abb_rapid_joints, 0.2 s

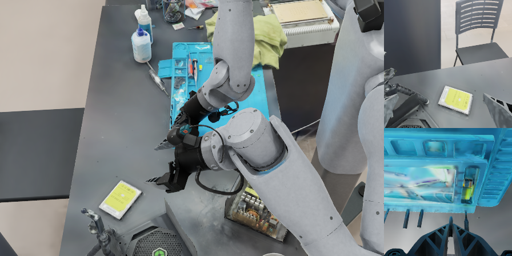R joints 14 -72 -60 -111 -33 30 40, 441 -104 36, 63 1 -78, -3 100 0, 3. L joints 75 -34 -77 -135 -104 49 62, 451 190 262, 79 -14 -59, -16 -99 2, 83. Camera 335 726 1056, 4 -63 -78, -100 -5 -1
T_ROB_R: MoveAbsJ [14.3,-72.0,-59.8,-110.9,-32.6,30.2,39.9], vmax, fine, tool0;
T_ROB_R: g_MoveTo 2.5;
T_ROB_L: MoveAbsJ [75.3,-34.4,-76.7,-135.3,-104.2,49.2,61.8], vmax, fine, tool0;
T_ROB_L: g_MoveTo 82.6;

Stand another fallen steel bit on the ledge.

T_ROB_R: MoveAbsJ [13.7,-72.3,-59.9,-110.4,-32.6,30.5,39.7], vmax, fine, tool0;
T_ROB_R: g_MoveTo 0.0;
